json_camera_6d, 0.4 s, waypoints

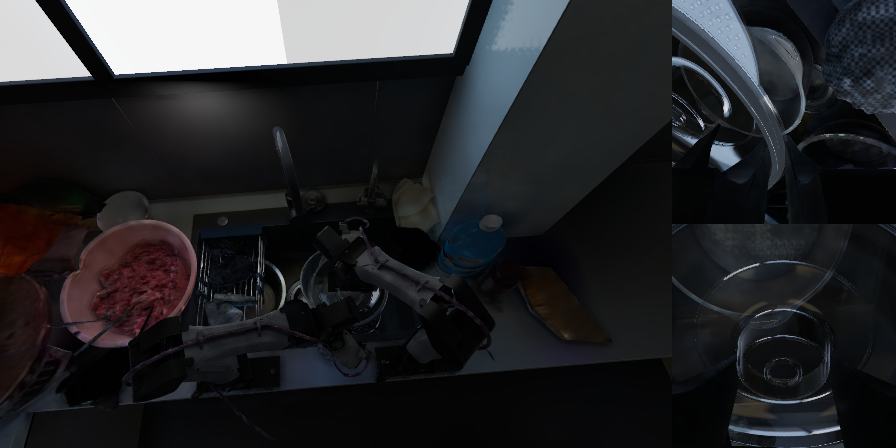R 37 175 952, 2 26 96, 100 0 -2, 65. L -22 239 908, 30 25 92, -61 79 -1, 10. Camera 977, -2 -47 -88
{"right": {"position": [0.037, 0.175, 0.952], "rotation": [0.009, -0.964, 0.265, 1.000, 0.004, -0.020], "gripper": 0.065}, "left": {"position": [-0.022, 0.239, 0.908], "rotation": [0.730, 0.564, -0.387, -0.615, 0.789, -0.011], "gripper": 0.010}}

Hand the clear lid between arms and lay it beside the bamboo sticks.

{"right": {"position": [0.037, 0.173, 0.953], "rotation": [0.012, -0.967, 0.254, 1.000, 0.008, -0.015], "gripper": 0.040}, "left": {"position": [-0.022, 0.239, 0.907], "rotation": [0.728, 0.569, -0.383, -0.617, 0.787, -0.005], "gripper": 0.044}}
